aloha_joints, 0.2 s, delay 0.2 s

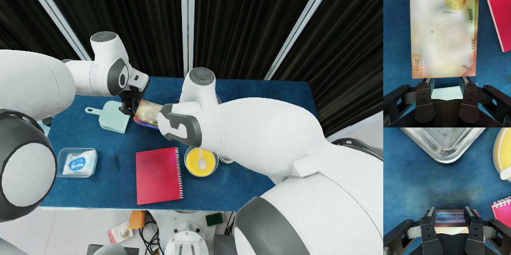R joints 28 29 0 -118 12 150 73, 530 42 62, 1 13 -99, -98 19 2, 45. L joints 13 27 -11 -115 3 132 55, 564 254 83, -17 -6 -98, -97 18 15, 41. Camera 192 13 832, 38 0 -92, 8 -100 3
[0.224, 0.474, -0.200, -2.004, 0.045, 2.297, 0.961, 0.48, 0.484, 0.499, 0.008, -2.068, 0.213, 2.626, 1.280, 0.53]

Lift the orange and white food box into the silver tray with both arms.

[0.209, 0.385, -0.231, -1.995, -0.003, 2.178, 0.941, 0.48, 0.513, 0.377, 0.004, -2.063, 0.185, 2.521, 1.329, 0.54]
